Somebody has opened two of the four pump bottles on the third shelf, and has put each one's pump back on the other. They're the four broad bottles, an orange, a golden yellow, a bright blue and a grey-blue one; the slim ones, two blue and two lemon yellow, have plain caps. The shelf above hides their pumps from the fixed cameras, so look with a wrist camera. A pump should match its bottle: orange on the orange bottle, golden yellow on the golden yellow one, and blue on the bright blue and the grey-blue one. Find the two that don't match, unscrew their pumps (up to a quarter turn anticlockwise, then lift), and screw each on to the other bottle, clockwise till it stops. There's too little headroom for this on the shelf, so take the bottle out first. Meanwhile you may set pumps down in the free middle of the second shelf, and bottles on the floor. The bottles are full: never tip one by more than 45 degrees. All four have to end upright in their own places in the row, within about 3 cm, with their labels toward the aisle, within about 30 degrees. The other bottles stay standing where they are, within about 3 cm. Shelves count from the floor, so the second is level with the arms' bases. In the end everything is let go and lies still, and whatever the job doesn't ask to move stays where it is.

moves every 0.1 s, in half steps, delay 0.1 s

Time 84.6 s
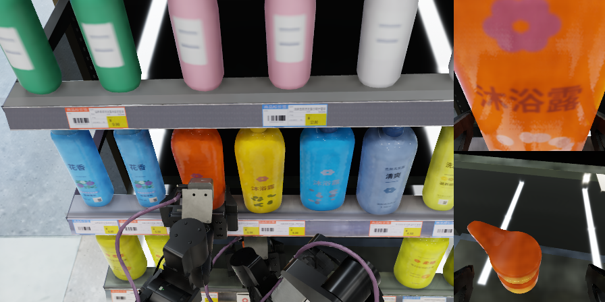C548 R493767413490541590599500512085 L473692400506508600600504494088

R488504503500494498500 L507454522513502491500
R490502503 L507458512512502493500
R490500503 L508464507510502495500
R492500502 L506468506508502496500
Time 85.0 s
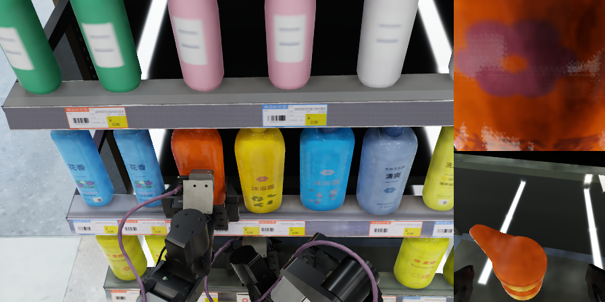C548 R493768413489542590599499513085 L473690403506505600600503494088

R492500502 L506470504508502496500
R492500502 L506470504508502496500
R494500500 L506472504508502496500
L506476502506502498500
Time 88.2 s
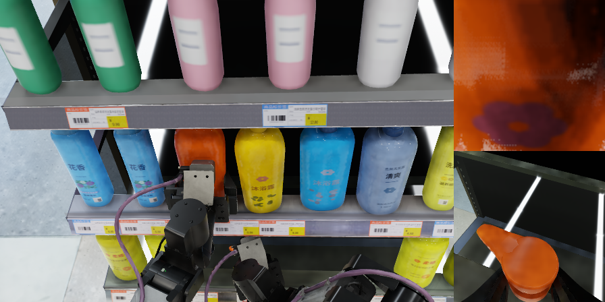C548 R491751392475546585595493532031 L474686404507507600600503493079

R520428374480446473490 L494412492531498484490
R525414392479446479490 L492420493527498484490
R528410404479446481490 L492434493521498487490
R529402420479448485490 L487464485501494492490
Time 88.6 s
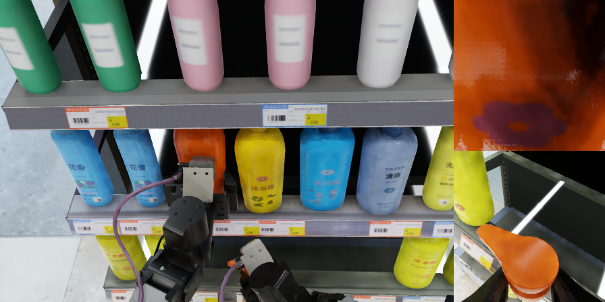C548 R493732375457551574583491555031 L474682404507504600600503492079

R528388432479448491490 L483490479482492497490
R537382444482452495490 L475502457464488500490
R541384443484452497490 L468512440454484503490
R543384443488454499490 L461512420454482503490
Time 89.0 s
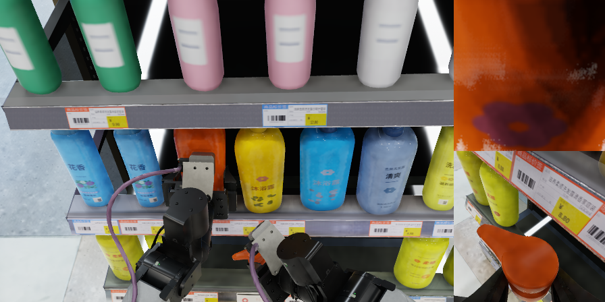C548 R497709369441553562570495571031 L474681400506516598600505493079

R542382441490456501490 L456516411458480503490
R542378441494458504490 L457536417472478500490
R544374441499460508490 L457556429486474499490
R542382441501464510490 L462578438502474498490
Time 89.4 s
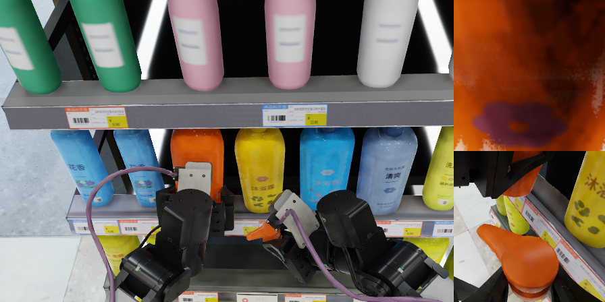C548 R506682365429548551558498582031 L473680385506534594600504492079

R536390440501466512490 L465596446512476497490
R523426446499470508490 L489600455516494495490
R513454453496474506490 L514584463521510489490
R502488462492480502490 L547536477529534476490
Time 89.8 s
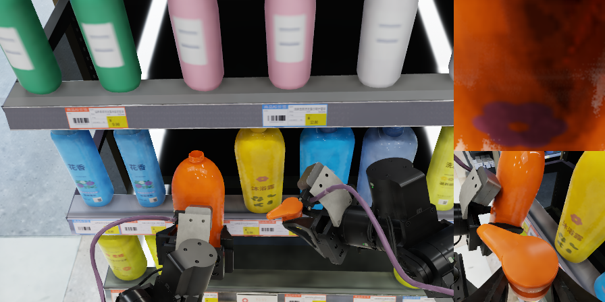C548 R512664360421540546550498587031 L473696373513532594599504485079

R498502472492486501490 L567498486532552468490
R497504480494490498490 L579470489536564470490
R497502486496492500490 L587460487540574471490
R499498488498494500490 L591468480541580479490
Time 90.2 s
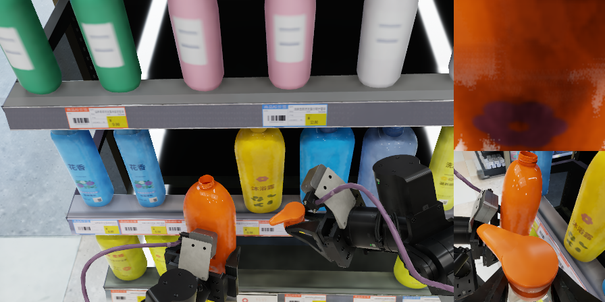C548 R511664358419542542546500589031 L480698370537521590593495463079

R499498490 L592476472541586485490
R499496492 L588488468537584490490
R500496494 L584496465538584492490
L578504467531580490490
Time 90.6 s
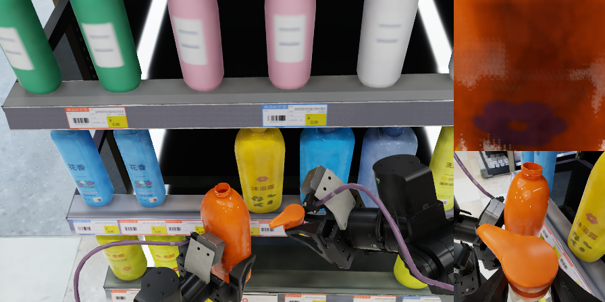C548 R511664357418542540544501590031 L489700368568511572573494432079

L570510472527576490490
L561510474521566491490
L551508475521558491490
L535498476521542491490
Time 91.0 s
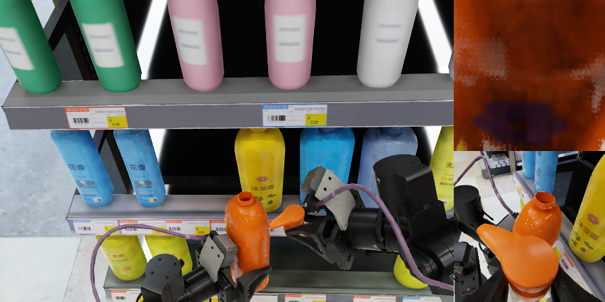C548 R511664357418542539544501590031 L498706368587509549549492413079

L521486477523530491490
L509484481521518491490
L503494486518510493490
L500506494510506497490
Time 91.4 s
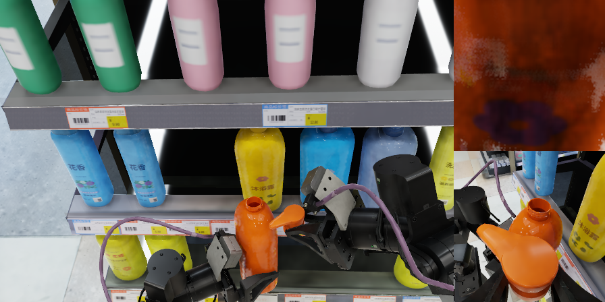C548 R511664357418542539544501590031 L501702365592502539539498408079

L498516498
L498518500
L500514502
L500506502
